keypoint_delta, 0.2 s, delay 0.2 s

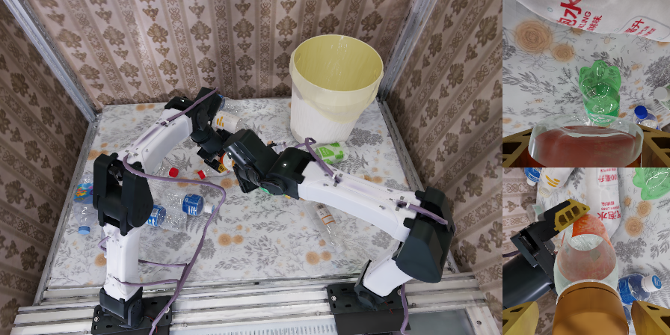R -45 627 417, -36 70 61, 34 71 -61, 62. L -79 726 500, 44 90 2, 62 -32 72, 54. Camera 860, -2 84 54, 100 2 0

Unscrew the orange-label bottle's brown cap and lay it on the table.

R500501500523545462481456538 L500499501475513471525488528
